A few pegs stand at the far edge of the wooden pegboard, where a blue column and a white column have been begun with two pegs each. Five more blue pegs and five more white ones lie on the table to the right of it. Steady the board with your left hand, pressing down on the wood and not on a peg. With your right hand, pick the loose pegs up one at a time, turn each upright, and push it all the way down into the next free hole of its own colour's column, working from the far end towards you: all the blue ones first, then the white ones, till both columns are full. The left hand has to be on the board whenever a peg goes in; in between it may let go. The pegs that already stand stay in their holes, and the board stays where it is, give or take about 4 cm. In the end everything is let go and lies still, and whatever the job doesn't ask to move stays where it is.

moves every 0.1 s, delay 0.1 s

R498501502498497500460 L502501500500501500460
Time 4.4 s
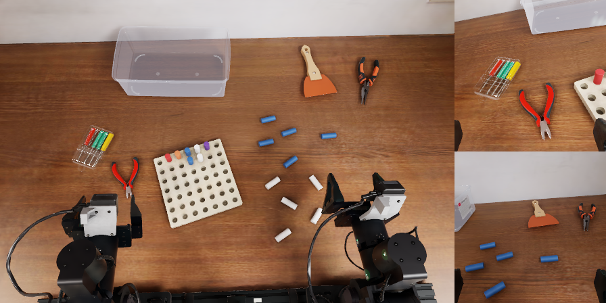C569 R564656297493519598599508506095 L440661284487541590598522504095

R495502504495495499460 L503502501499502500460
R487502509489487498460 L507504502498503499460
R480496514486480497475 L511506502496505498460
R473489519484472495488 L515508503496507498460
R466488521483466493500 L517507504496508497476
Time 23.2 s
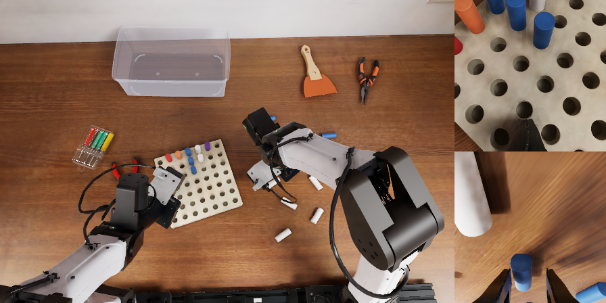C569 R547698316535591522441503581026 L469692295534577554584501446000

R501505498498501500490 L497510491496500502500
R500503498499501501490 L497510491495500502500
R500502498499500501480 L497510491495500502500
R500502498499500500484 L497509491496500502500
R500500498499500500488 L497509491496500502500
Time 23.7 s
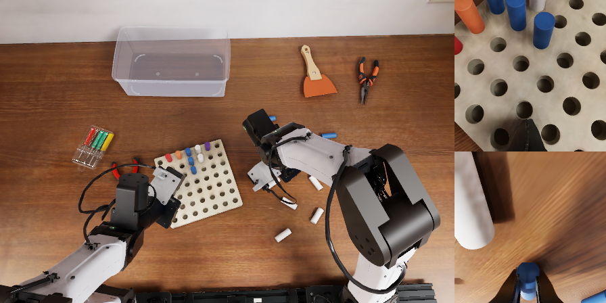C569 R547699316535591521442503582012 L469692295534577554584501446000

R500499499499500500488 L497509491496500501500
R499495498499500501488 L497510491496500502500
R497491499 L497510491496500502500
R494481498496505506490 L497510491495500502500
R489471499494508511490 L497510491495500502500
R474464503495515519490 L497509491496500502500
R462461503495519525490 L497509491496500501500
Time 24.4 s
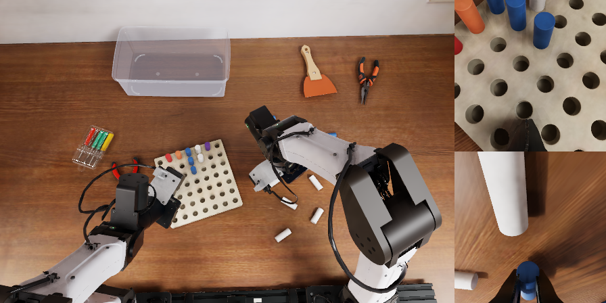C569 R548696312534594509447511584012 L469692295534577554584501446000

R451467499495523531490 L497510491496500502500
R446474496495525534490 L497510491496500502500
R444477491494526535490 L497510491495500502500
R443476489494526536490 L497510491495500502500
R441473491496527537490 L497509491496500502500
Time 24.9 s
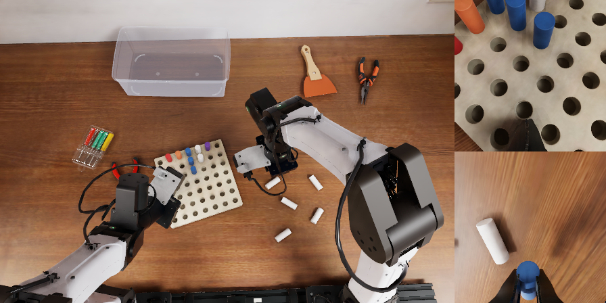C569 R530691308498600492474507596012 L469692295534577554584501446000

R442472489498527538490 L497509491496500502500
R445474483497526537490 L497510491496500502500
R447474479496525536490 L497510491496500502500
R445475478497524536490 L497510491495500502500
R445476478498523536490 L497510491495500502500
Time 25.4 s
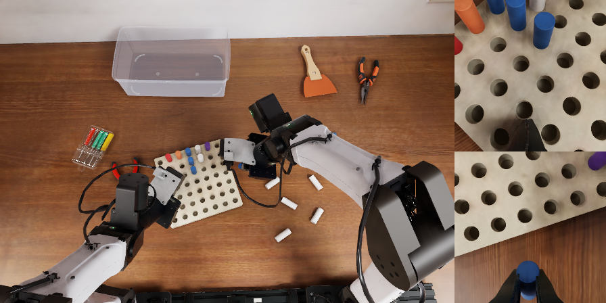C569 R511688307457590504504497600012 L469692295534577554584501446000

R448482480498523534490 L497509491496500501500
R452488482497523532490 L497509491496500501500
R458496485496521527490 L497510491496500502500
R464502489496519523490 L497510491495500502500
R474511493495516515490 L497510491495500502500
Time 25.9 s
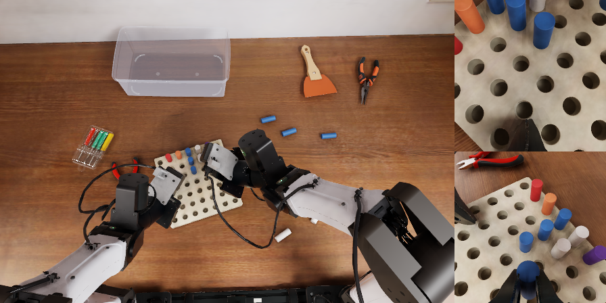C569 R487684304424559528531494595012 L469692295534577554584501446000

R482515493495514509490 L497509491496500502500
R489508496497510505490 L497509491496500501500
R492501498499507503490 L497510491496500502500
R496498500500505501490 L497510491496500502500
R497496500501503501490 L497510491495500502500
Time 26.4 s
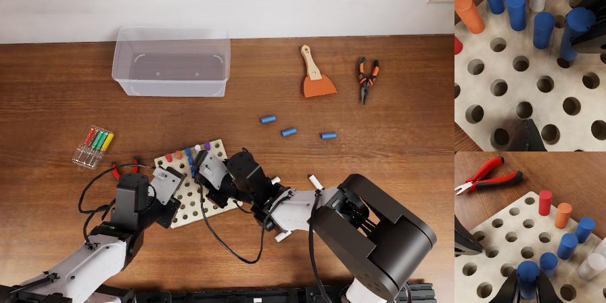C569 R480689302422552535542503591012 L469692295534577554584501446000

R497495499 L497510491495500502500
R496495499 L497509491496500501500
R496495498 L497509491496500501500
R496495498 L497510491495500502500
R497495499 L497510491495500502500
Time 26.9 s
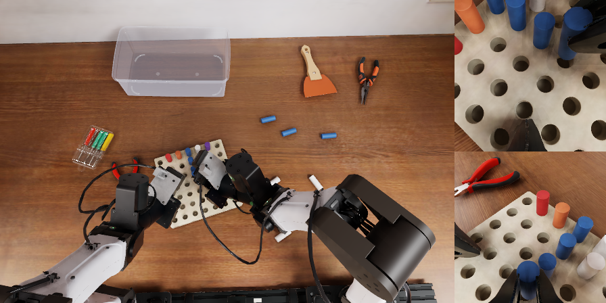C569 R480688303423552536544503590012 L469692295534577554584501446000

R499496500 L497509491496500502500
R499496500 L497509491496500502500
R499496500 L497510491496500502500
R499497500 L497510491496500502500
R500496500 L497510491496500502500
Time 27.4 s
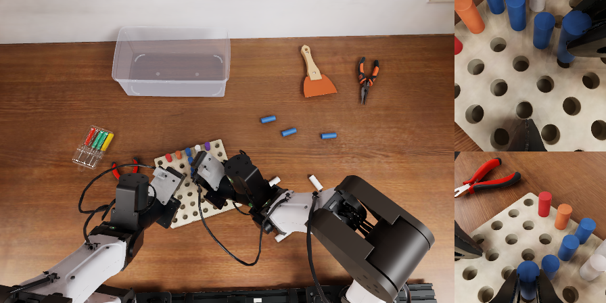C569 R479688302423552537544502590012 L469692295534577554584501446000

R500497500 L497510491495500502500
R500497500 L497510491495500502500
R499496501 L497509491496500502500
R499496501 L497509491496500501500
R499496501 L497509491496500501500
R500499499499500499490 L497510491496500502500
R502503497498500498490 L497510491496500502500
R502507496497500497490 L497510491495500502500
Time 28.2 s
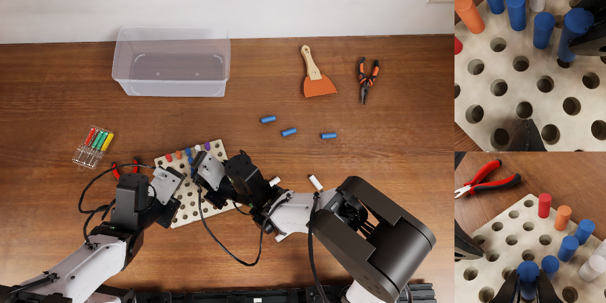C569 R479688302423552537544502590012 L469692295534577554584501446000

R502509497498500498490 L497510491495500502500
R502510497498500498490 L497509491496500502500
R502513498497500497490 L497509491496500502500
R502516498497500497490 L497510491496500502500
R502518498497500497490 L497509491496500502500
R502521498497500497490 L497510491495500502500
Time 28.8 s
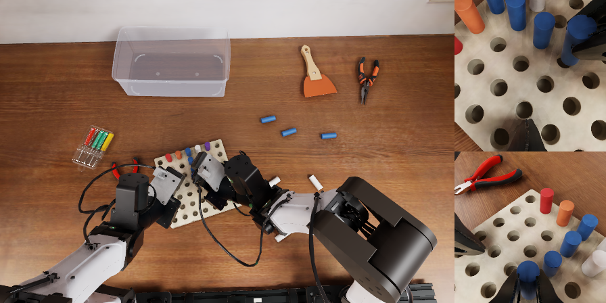C569 R480689301423553536544503590012 L469692295534577554584501446000

R502523498497500497490 L497509491496500502500
R502520498497500497490 L497509491496500501500
R502517497497500497490 L497509491496500502500
R502515497497500497490 L497510491496500502500
R502515497497500497490 L497510491496500502500
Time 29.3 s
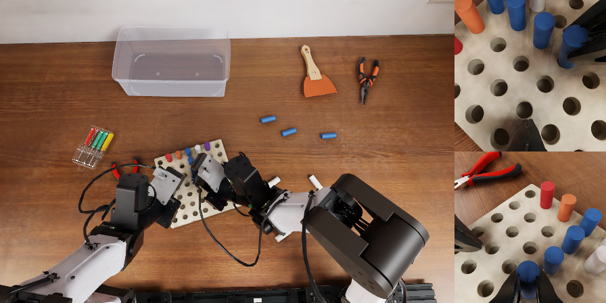C569 R480691302423553536544503590012 L469692295534577554584501446000

R502515497497500497490 L497510491496500502500
R502515497497500497490 L497510491495500502500
R502515497497500497490 L497510491495500502500
R502512498498500498490 L497509491496500502500
R502507498 L497509492496500502500
R502505498 L497510491496500502500
R502505498 L497510491496499502500
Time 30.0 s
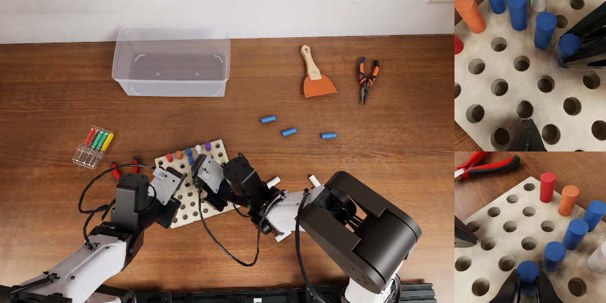C569 R480693302424554536545503589012 L469692295534577553584501445000

R502504498 L497510491496500502500
R502504498 L497510491496500502500
R502504498 L497510491496500502500
R502504498 L497510491496500502500
R502504498 L497510491496500502500
R502504498 L497510491496500502500
R502504498 L497510491496500502500
R502504498 L497510491496500502500
R501502499499500500514 L497510491496500502500
R500500500500500500514 L497510491496500502500
R503496498500500500510 L497510491496500502500
R504485500 L497510491496500502500
R512473496501498499500 L497510491496500502500
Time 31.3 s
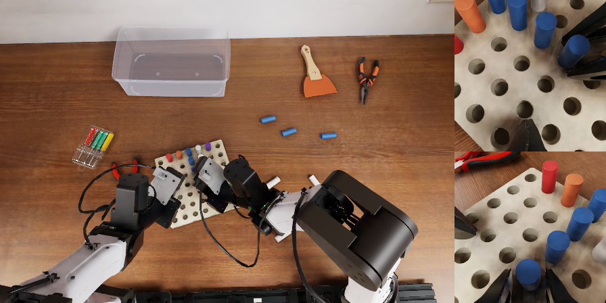C569 R481695300425556535545504589024 L469692295534577553584501445000

R519460494500497497500 L497510491496500502500
R528452506499491491500 L497510491496500502500
R532447522501487488500 L497510491496500502500
R531448542504480486500 L497510491496500502500
R525450553508474485500 L497510491496500502500
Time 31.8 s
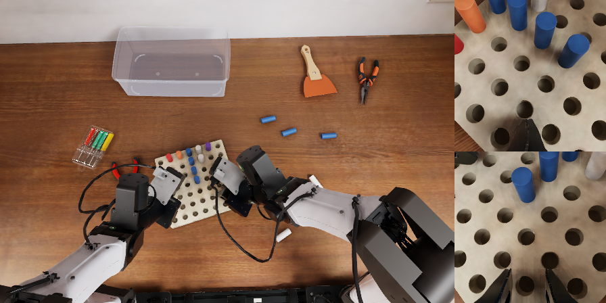C569 R499695294442580514542514590024 L469692295534577553584501445000

R523455561511470484505 L497510491496500502500
R527468560512468480505 L497510491496500502500
R533476560513467477500 L497510491496500502500
R538479564515468474500 L497510491496500502500
R542481566518468472500 L497510491496500502500
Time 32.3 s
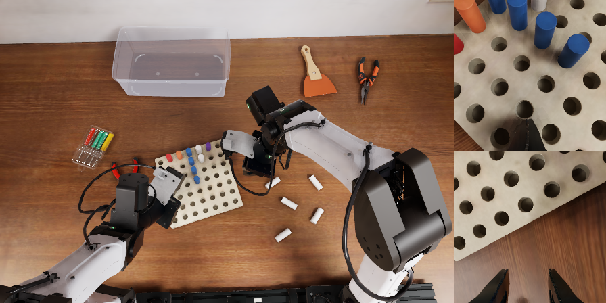C569 R518688309475596487513516598029 L469692295534577553584501445000

R547482566518469469500 L497510491496500502500
R550486563519470467500 L497510491496500502500
R552488563520472466500 L497510491496500502500
R549493556519475468500 L497510491496500502500
R544495550518478470500 L497510491496500502500
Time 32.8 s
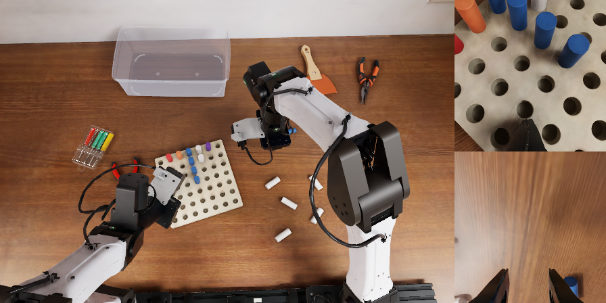C569 R536691325514599494484508598029 L469692295534577553584501445000

R532492541515483478500 L497510491496500502500
R523488533513488484500 L497510491496500502500
R515484524510492490500 L497510491496500502500
R510484519508495494500 L497510491496500502500
R506485515507497497500 L497510491496500502500
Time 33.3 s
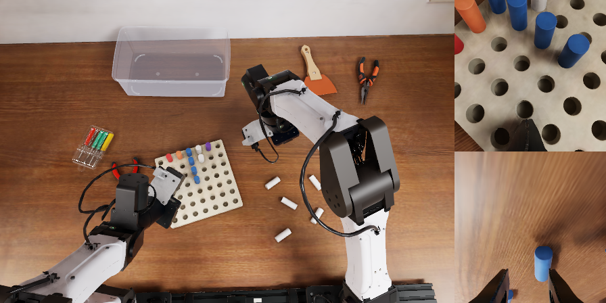C569 R546693333537593507469505595029 L469692295534577553584501445000

R504485515507498499500 L497510491496500502500
R503485514506499500500 L497510491496500502500
R502485515507499500500 L497510491496500502500
R501485513506499500500 L497510491496500502500
R500486511505500501500 L497510491496500502500
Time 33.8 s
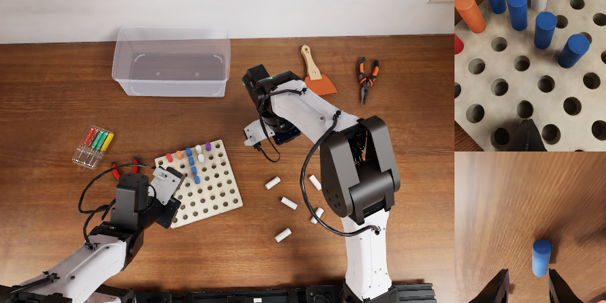C569 R547693335539592510467504594029 L469692295534577553584501445000

R499486509504500501500 L497510491496500502500
R498487508504500502500 L497510491496500502500
R498490505503500501500 L497510491496500502500
R498492503 L497510491496500502500
R498493503 L497510491496500502500
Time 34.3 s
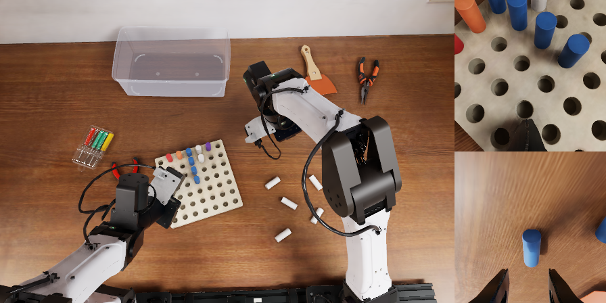C569 R547691337539591512467502594029 L469692295534577553584501445000

R498495501 L497510491496500502500
R499497500 L497510491496499502500
L497510491496500502500
L497510491496500502500
L497510491496500502500
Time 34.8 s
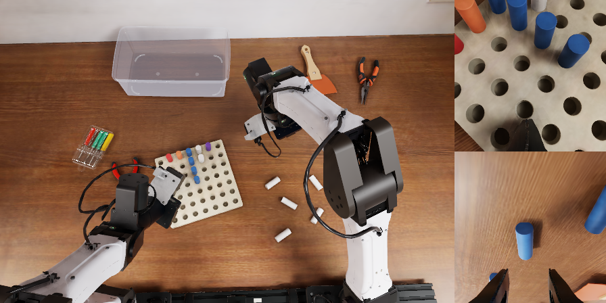C569 R547690338538591514467500594029 L469692295534577553584501445000

L497510491496500502500
R501505499 L497510491496500502500
R501510499498501500500 L497510491496499502500
R502518497496501499500 L497510491496500502500
R502526496495502498500 L497510491496500502500
R503531496495502498500 L497510491496500502500
R503536495494502498500 L497510491496500502500
R503533495495502498500 L497510491496500502500
R503529494495502498500 L497510491496500502500
R503524494495501499496 L497510491496500502500
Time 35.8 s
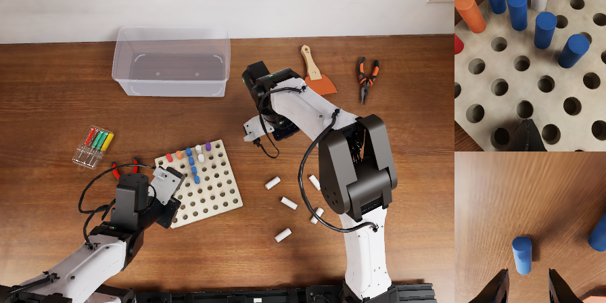C569 R547694338539591512467501594029 L469692295534577553584501445000

R503522494496501499500 L497510491496500502500
R503522495496501499500 L497510491496500502500
R504522494495501498500 L497510491496500502500
R504522493495501498500 L497510491496500502500
R503518494496501499500 L497510491496500502500
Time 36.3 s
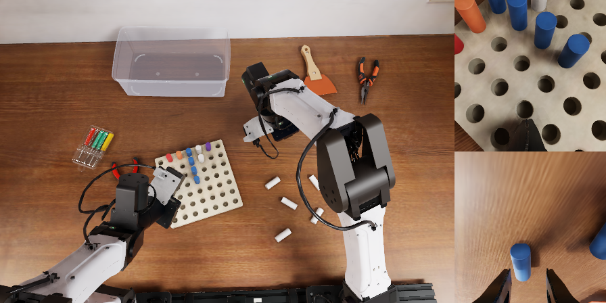C569 R547697338540591510467504594026 L469692295534577553584501445000

R502510496498501500490 L497510491496500502500
R502504497499501500490 L497510491496500502500
R501503496498501500480 L497510491496499502500
R501503496498500500484 L497510491496500502500
R500502496499500500489 L497510491496500502500
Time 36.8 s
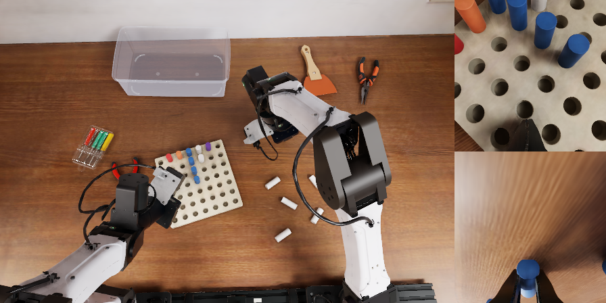C569 R548698338540591510468504595012 L469692295534577553584501445000

R500500496499500500489 L497510491496500502500
R499496495498500501489 L497510491496500502500
R498491494 L497510491496500502500
R492478490497504507490 L497510491496500502500
R487466487496507513490 L497510491496500502500
R471460483498513523490 L497510491496500502500
R457454482502517532490 L497510491496500502500
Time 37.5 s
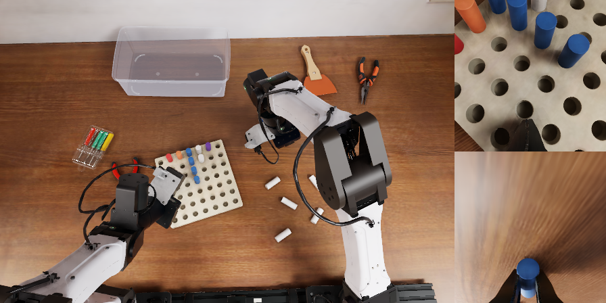C569 R547697330535593497474513596012 L469692295534577553584501445000

R448457475503521538490 L497510491496500502500
R445466465501522540490 L497510491496500502500
R443475460500522541490 L497510491496500502500
R443477457499522542490 L497510491496500502500
R441474455500521542490 L497510491496500502500
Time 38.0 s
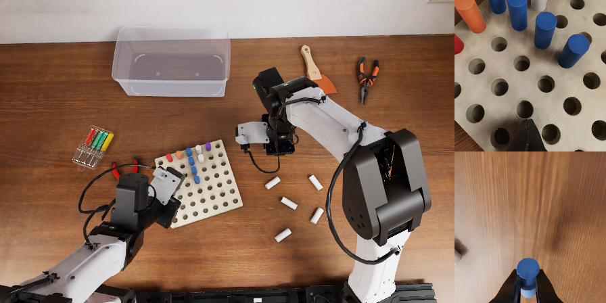C569 R532691319495600497496503600012 L469692295534577553584501445000

R439471454501520542490 L497510491496500502500
R440471453502520542490 L497510491496500502500
R443472451501520541490 L497510491496500502500
R445476454501519539490 L497510491496500502500
R445481459500519537490 L497510491496500502500
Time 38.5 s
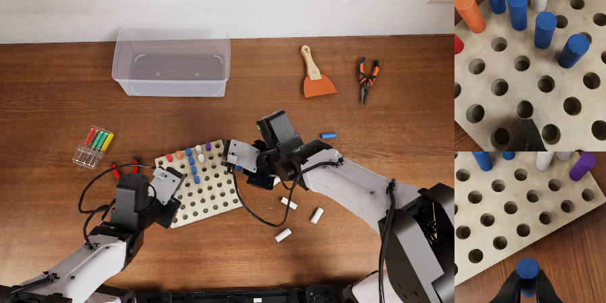C569 R508687304446582518522493597012 L469692295534577553584501445000

R448492471499518531490 L497510491496500502500
R453501482498517526490 L497510491496500502500
R464508494497515518490 L497510491496500502500
R475516496495513511490 L497510491496500502500
R485509499497510506490 L497510491496500502500
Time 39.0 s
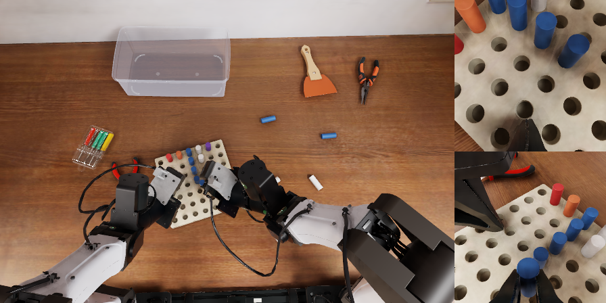C569 R485686296422553534539498592012 L469692295534577553584501445000

R489501500499507503490 L497510491496500502500
R494496502500505502490 L497510491496500502500
R495493502501503502490 L497510491496500502500
R495492502502502502490 L497510491496500502500
R494492501502501502490 L497510491496500502500
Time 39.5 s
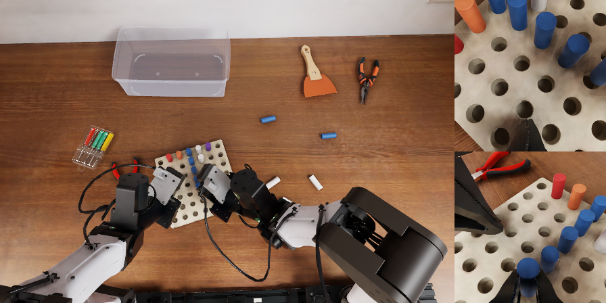C569 R483689295424553537546503589012 L469692295534577553584501445000

R494492501503500502490 L497510491496500502500
R494492501503500502490 L497510491496500502500
R495493501 L497510491496500502500
R497495501 L497510491496500502500
R497495502 L497510491496500502500
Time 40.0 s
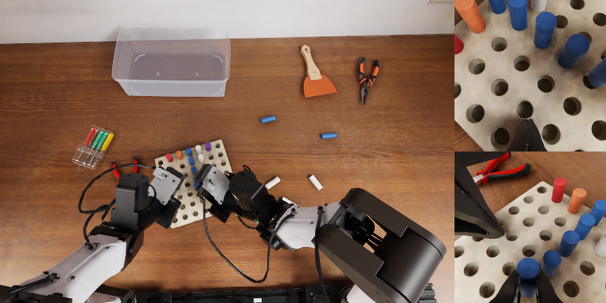C569 R482689295424552538546502589012 L469692295534577553584501445000

R498495502 L497510491496500502500
R498495501 L497510491496500502500
R498495501 L497510491496500502500
R498495501 L497510491496500502500
R498496502 L497510491496500502500
R498496502 L497510491496500502500
R498496502 L497510491496500502500
R498496501 L497510491496500502500
R498496501 L497510491496500502500
R499497501 L497510491496500502500
R499497501 L497510491496500502500
R499498500 L497510491496500502500
R499498500 L497510491496500502500
L497510491496500502500
L497510491496500502500
L497510491496500502500
L497510491496500502500
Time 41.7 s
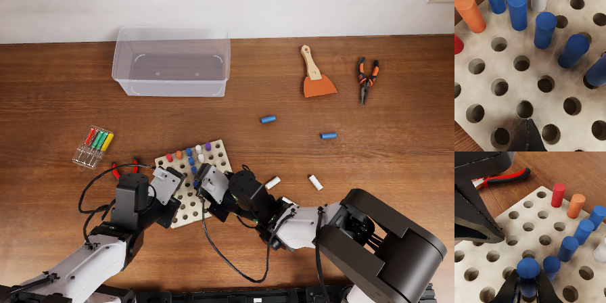C569 R481688296423551539546501589012 L469692295534577553584501445000

L497510491496500502500
R502502500499500499490 L497510491496500502500
R504504499497500498490 L497510491496500502500
R504507498497500497490 L497510491496500502500
R504509499497500497490 L497510491496500502500
R504510499498500497490 L497510491496500502500
R504512499497500497490 L497510491496500502500
R505514499497500497490 L497510491496500502500
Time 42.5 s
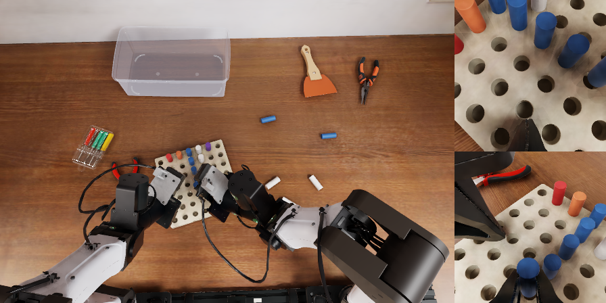C569 R482688295424552538546501589012 L469692295534577553584501445000

R505516498497500496490 L497510491496500502500
R506520498496500496490 L497510491496500502500
R506523498496500496490 L497510491496500502500
R506525498496500496490 L497510491496500502500
R505524498496500496490 L497510491496500502500
R505521498497500496490 L497510491496500502500
R505518498497500497490 L497510491496500502500
R505516499497501497490 L497510491496500502500
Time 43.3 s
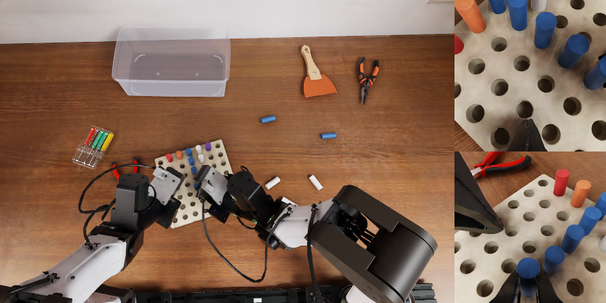C569 R482691295424553538546502589012 L469692295534577553584501445000

R506516498497500497490 L497510491496500502500
R506516498497500496490 L497510491496500502500
R506516498497500496490 L497510491496500502500
R505513498497500497490 L497510491496500502500
R504510498498500498490 L497510491496500502500
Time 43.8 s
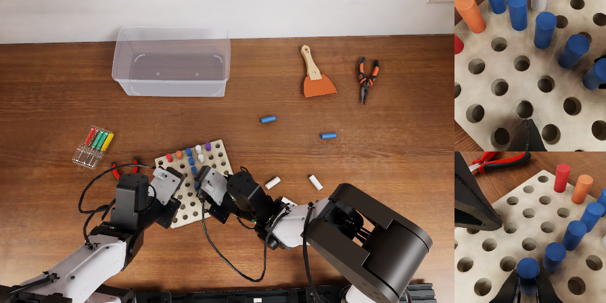C569 R482693295425554538546502589012 L469692295534577553584500445000

R504508497 L497510491496500502500
R503506496 L497510491496500502500
R503506497 L497510491496500502500
R503506497 L497510491496500502500
R503506497 L497510491496500502500
R503506497 L497510491496500502500
R503505497 L497510491496500502500
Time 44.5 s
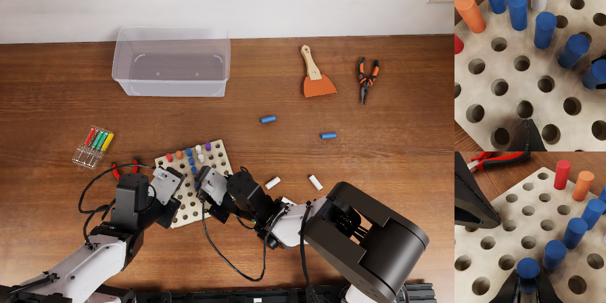C569 R482694295425554537546502589012 L469692295534577553584500445000

R503505497 L497510491496500502500
R503505497 L497510491496500502500
R503505497 L497510491496500502500
R503505497 L497510491496500502500
R503505497 L497510491496500502500
R503505497 L497510491496500502500
R503504497 L497510491496500502500
R503504497 L497510491496500502500
R502503498 L497510491496500502500
R501502499 L497510491496500502500
R501502499 L497510491496500502500
L497510491496500502500
L497510491496500502500
L497510491496500502500
R500500500500500500514 L497510491495500502500
R500500500500500500514 L497510491496500502500
R503495499500500501510 L497509491496500502500
R503486500 L497510491496500502500
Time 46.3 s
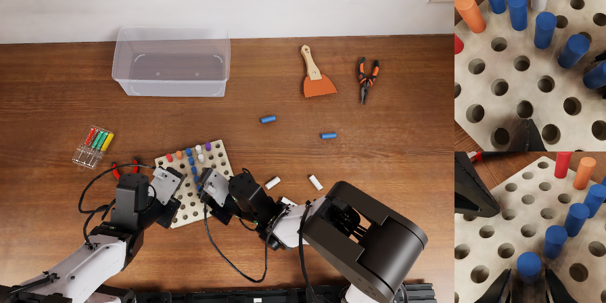C569 R484695294426556537546503589024 L469692295534577553584500445000

R510473496500498499500 L497509491496500502500
R515460495500496497500 L497510491496500502500
R521454511499492492500 L497510491496500502500
R521448531501488489500 L497510491496500502500
R515449555504483486500 L497510491496500502500
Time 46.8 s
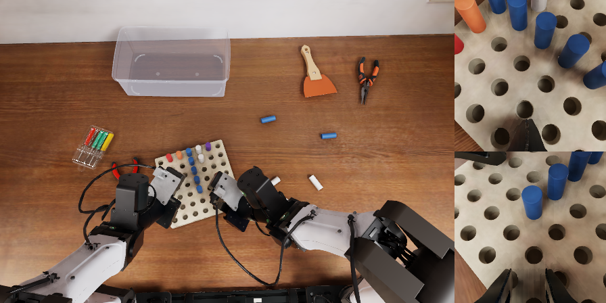C569 R500695288441578519544511589024 L469692295534577553584500445000

R507450569508477486500 L497510491496500502500
R502454578512473485505 L497510491496500502500
R506463579513471482505 L497510491496500502500
R511468580515471478500 L497510491496500502500
R516471584517472476500 L497510491496500502500
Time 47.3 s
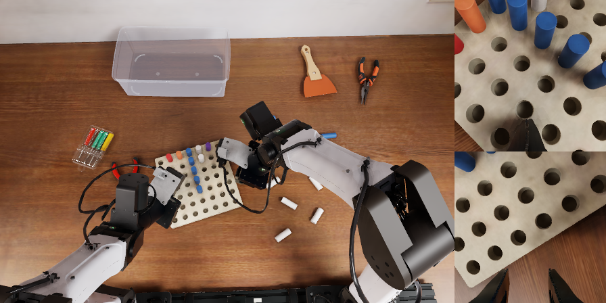C569 R511690303466594493524516596029 L469692295534577553584500445000

R521474586520473473500 L497510491496500502500
R525476587521474471500 L497510491496500502500
R528480585521475469500 L497510491496500502500
R530482584522476469500 L497510491496500502500
R528488575523479471500 L497510491496500502500
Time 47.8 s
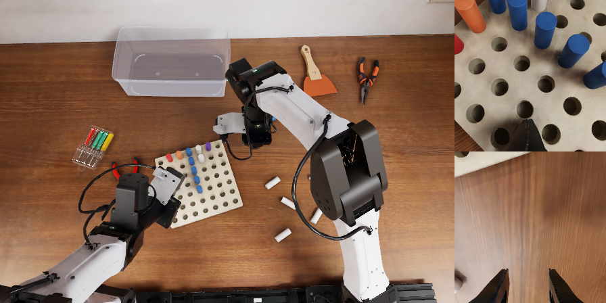C569 R524691329512599492493509599029 L469692295534577553584500445000

R526491567522481473500 L497510491496500502500
R519486552519486480500 L497510491496500502500
R512481542517490486500 L497510491496500502500
R504474534515494493500 L497510491496500502500
R498471531515497498500 L497510491496500502500
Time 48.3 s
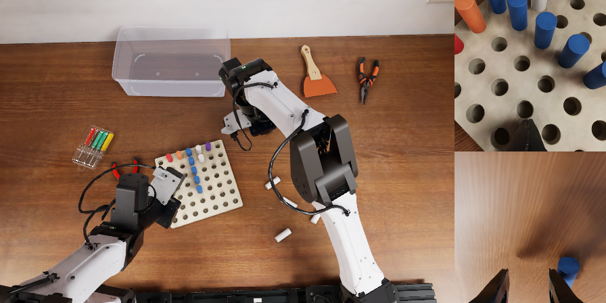C569 R534696340538592504476505597029 L469692295534577553584500445000

R495472528514498501500 L497510491496500502500
R494473526513499502500 L497510491496500502500
R493474524512499502500 L497510491496500502500
R493474524512499503500 L497510491496500502500
R494477520510499502500 L497510491496500502500
